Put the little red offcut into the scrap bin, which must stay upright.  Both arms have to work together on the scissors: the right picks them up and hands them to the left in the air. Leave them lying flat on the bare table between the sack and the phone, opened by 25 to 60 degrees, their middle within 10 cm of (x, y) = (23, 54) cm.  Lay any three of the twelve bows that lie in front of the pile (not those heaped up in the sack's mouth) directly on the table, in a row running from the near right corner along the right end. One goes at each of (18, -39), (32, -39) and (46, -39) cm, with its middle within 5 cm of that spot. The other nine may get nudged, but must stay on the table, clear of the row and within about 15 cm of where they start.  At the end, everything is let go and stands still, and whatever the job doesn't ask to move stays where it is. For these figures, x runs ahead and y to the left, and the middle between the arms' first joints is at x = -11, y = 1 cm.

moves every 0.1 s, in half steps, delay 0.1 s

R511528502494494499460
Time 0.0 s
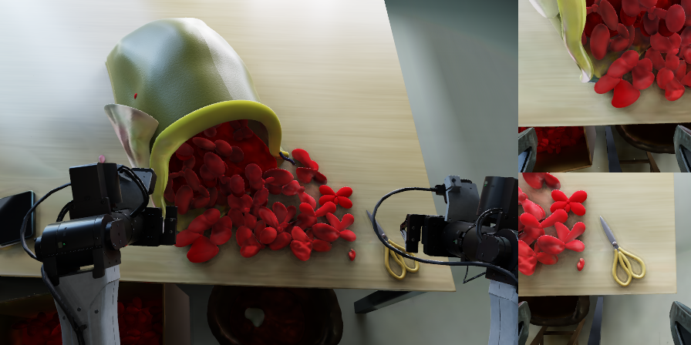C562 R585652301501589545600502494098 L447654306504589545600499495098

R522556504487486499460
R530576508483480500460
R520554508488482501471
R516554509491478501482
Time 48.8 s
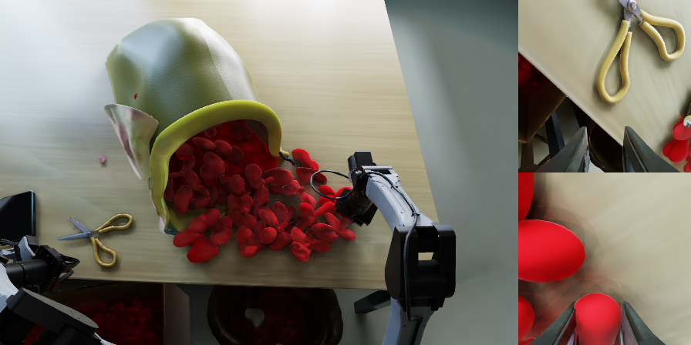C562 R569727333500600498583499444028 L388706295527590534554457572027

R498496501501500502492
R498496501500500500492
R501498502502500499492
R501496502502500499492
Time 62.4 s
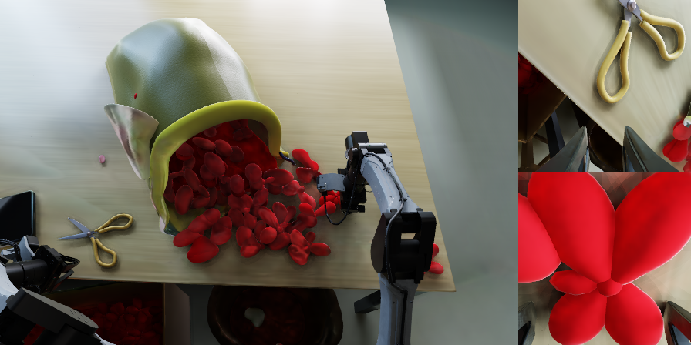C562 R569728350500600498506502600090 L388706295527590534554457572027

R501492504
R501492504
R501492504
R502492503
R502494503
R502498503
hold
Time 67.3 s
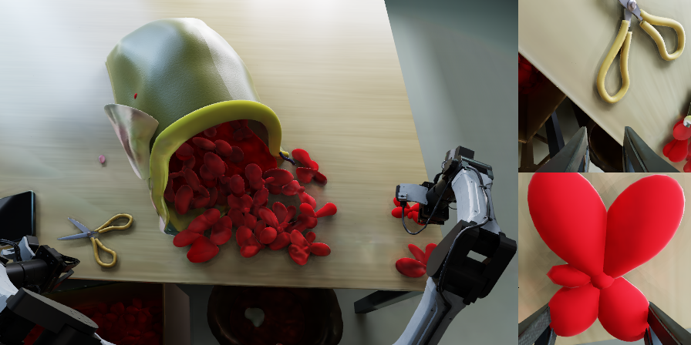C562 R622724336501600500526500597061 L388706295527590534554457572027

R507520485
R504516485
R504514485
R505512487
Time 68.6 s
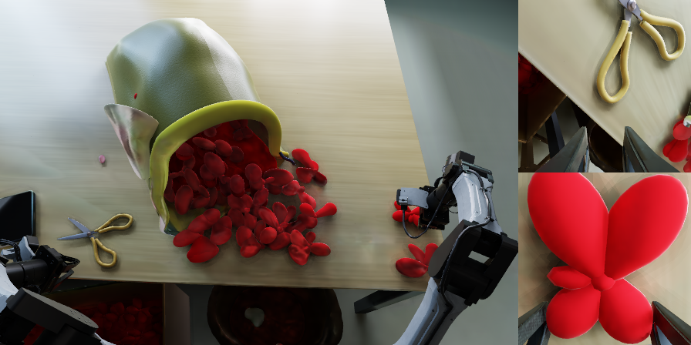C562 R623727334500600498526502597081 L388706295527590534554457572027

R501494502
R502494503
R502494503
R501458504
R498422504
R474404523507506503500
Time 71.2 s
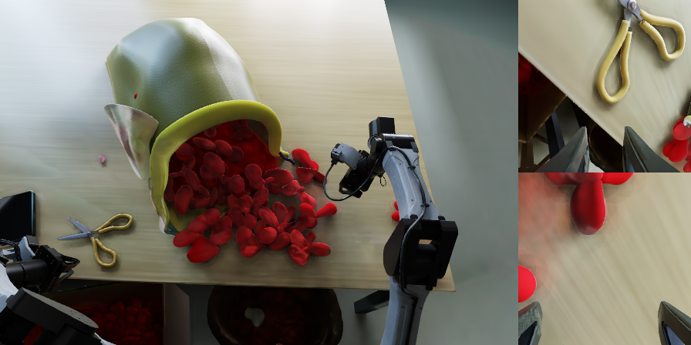C562 R567713359477596517556499583082 L388706295527590534554457572027

R439502520504506512500
R444504517501504512500
R450506513501502512500
R456506514500502510500
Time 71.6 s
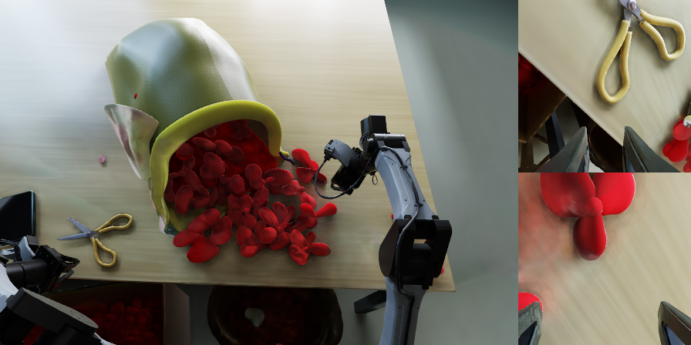C562 R562712362475595520559498581082 L388706295527590534554457572027

R456506514500500510500
R456508514500500510500
R456510514500500510500
R461514510498498508500
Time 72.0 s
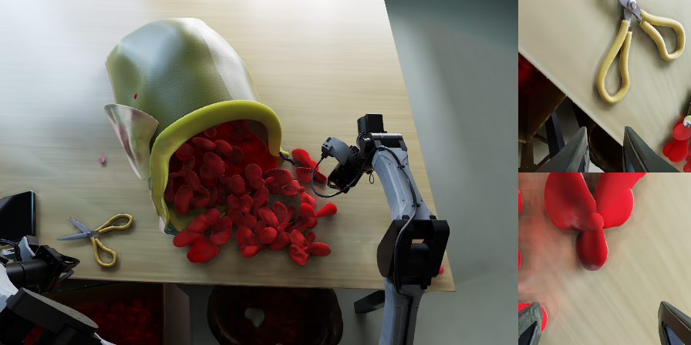C562 R560712363474594521561498579082 L388706295527590534554457572027

R465514509500498507500
R468514510500496507500
R471516508497496507500
R471516503497496507500
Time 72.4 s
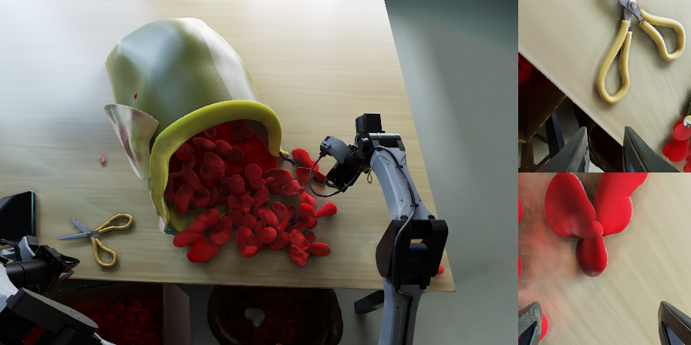C562 R559711363474594523561498579082 L388706295527590534554457572027

R472516505497496507500
R474514501497496507500
R483510504
R494502502
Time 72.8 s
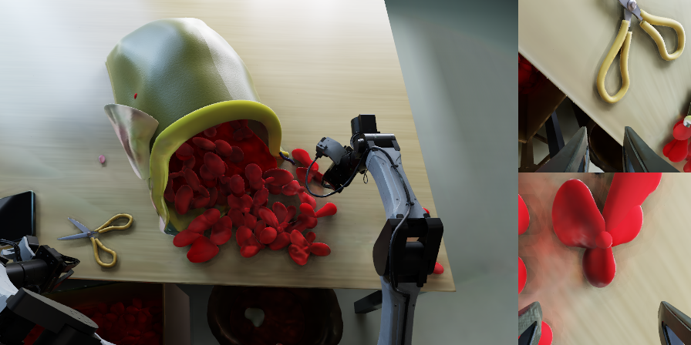C562 R555714364471594521560501580082 L388706295527590534554457572027

R499496503
R502496503
R502496503
R502496503
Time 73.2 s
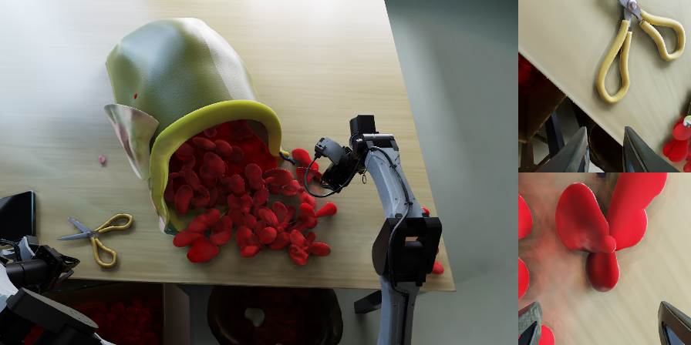C562 R555714364470593521560501580082 L388706295527590534554457572027

hold
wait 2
R495520506500502500495
R488536511500504500495
R483550507497506499492
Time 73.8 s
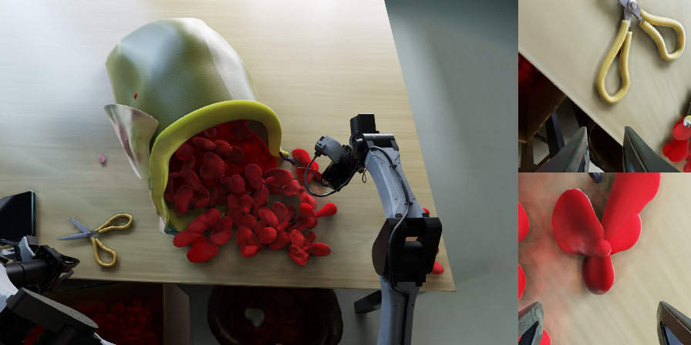C562 R555713367470592525560498580077 L388706295527590534554457572027

R482560495492504498492
R484560487489504498492
R491552484488504496492
R496548483488504496492
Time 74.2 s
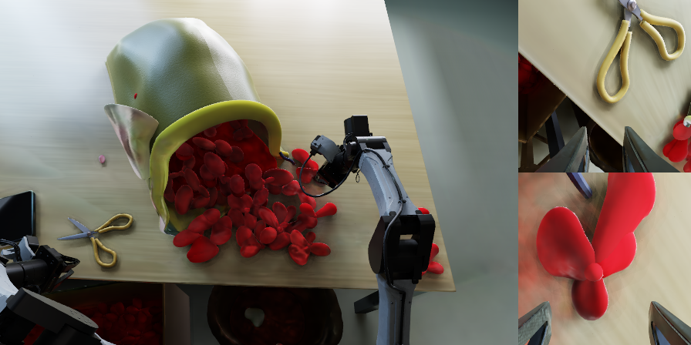C562 R552718369470592526562498579065 L388706295527590534554457572027

R497546485489502495492
R498544487492502496494
R496544488492500496500
R497546485489500495500
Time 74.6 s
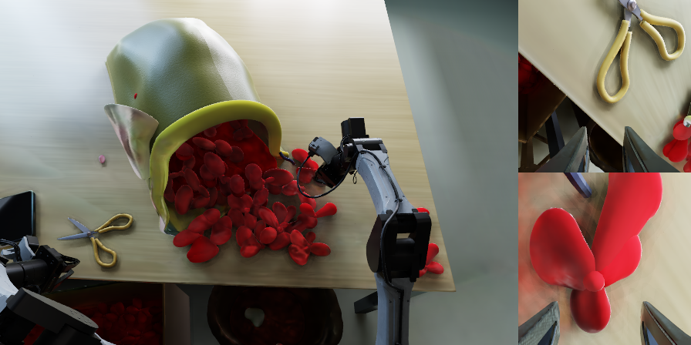C562 R551720369470592526562498578057 L388706295527590534554457572027

R497546482489500495500
R497538485492500496500
R501526487494502495500
R501524484492502496500
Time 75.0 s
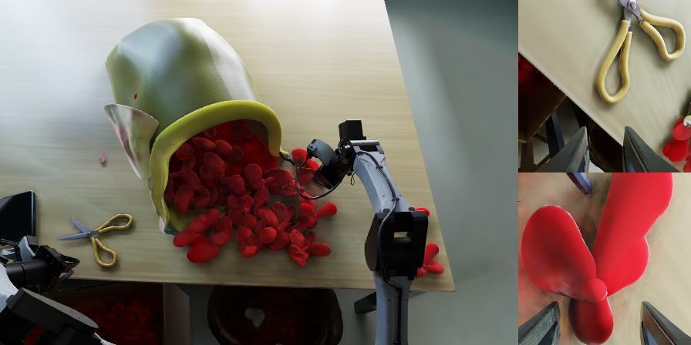C562 R551723370470592525562499578057 L388706295527590534554457572027

R502526482492502496500
R502526482492500496500
R502526482492500496500
R503518486494500495500
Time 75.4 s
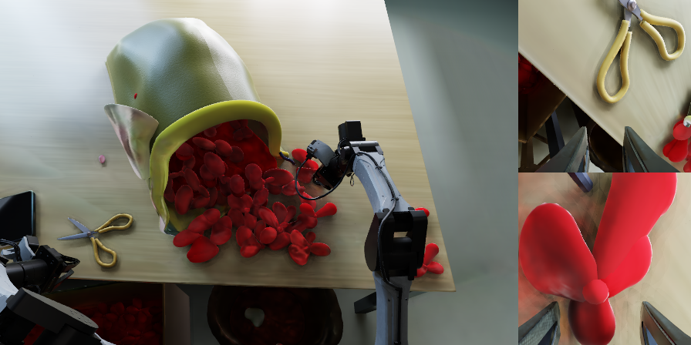C562 R550725369470592524562500578057 L388706295527590534554457572027

R502512489495500496500
R503508493
R503506493
R501504494
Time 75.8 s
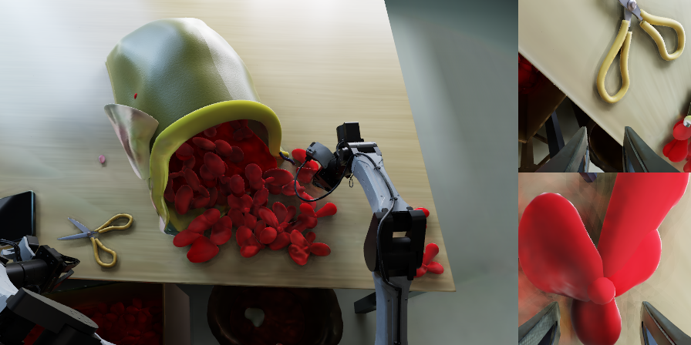C562 R551726368471593523562500578057 L388706295527590534554457572027

R502504496
hold
hold
hold
